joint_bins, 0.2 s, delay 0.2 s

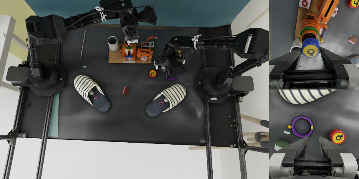R joints -21 -1 36 13 64 -133, 59 -196 71, -24 -6 -97, -26 97 0, 25. L joints 22 26 -27 0 91 4, 178 16 188, -1 1 -100, -95 -30 0, 41. Camera -269 -23 943, 23 0 -97, 4 -100 1

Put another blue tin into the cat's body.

128 128 128 128 128 128 98 128 128 128 128 128 128 112
